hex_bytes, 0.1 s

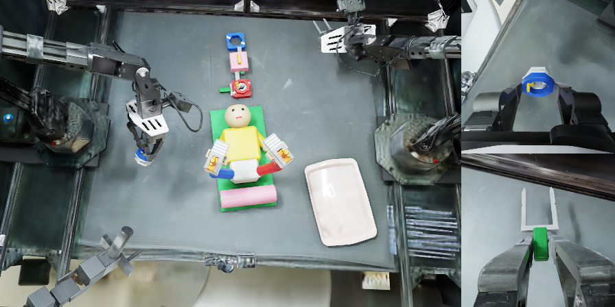R 296 839 598, -20 69 69, 97 3 25, 13. L -197 799 232, -6 83 -56, -55 45 71, 43. Camera 909, 1 96 28, 100 -1 0

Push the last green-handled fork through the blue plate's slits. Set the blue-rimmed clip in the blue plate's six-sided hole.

8217A88208667F07B9FFF76584079B81F79F83EFFF
